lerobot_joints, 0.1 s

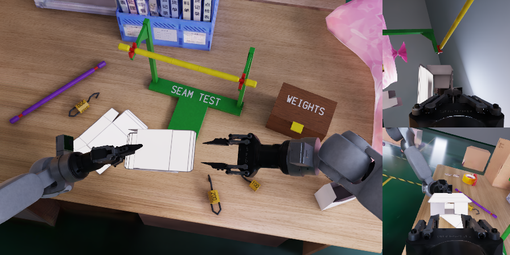R joints 34 37 -85 108 63 7 -36, 407 29 263, -1 91 -41, 97 11 23, 41. L joints 45 -25 37 -79 -117 28 83, 408 188 214, 30 -84 46, -26 39 88, 2. Camera 92 -6 1163, 38 8 -92, 21 -98 0
{"right_j1.pos": 34.1, "right_j2.pos": 37.0, "right_j3.pos": -85.1, "right_j4.pos": 107.5, "right_j5.pos": 63.3, "right_j6.pos": 6.6, "right_j7.pos": -36.3, "right_grip.pos": 40, "left_j1.pos": 45.3, "left_j2.pos": -25.4, "left_j3.pos": 36.5, "left_j4.pos": -79.3, "left_j5.pos": -117.3, "left_j6.pos": 28.4, "left_j7.pos": 83.1, "left_grip.pos": 2}

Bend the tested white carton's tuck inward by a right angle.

{"right_j1.pos": 34.6, "right_j2.pos": 37.1, "right_j3.pos": -84.8, "right_j4.pos": 107.6, "right_j5.pos": 63.8, "right_j6.pos": 6.4, "right_j7.pos": -37.0, "right_grip.pos": 17, "left_j1.pos": 45.3, "left_j2.pos": -25.4, "left_j3.pos": 36.5, "left_j4.pos": -79.3, "left_j5.pos": -117.3, "left_j6.pos": 28.4, "left_j7.pos": 83.1, "left_grip.pos": 0}
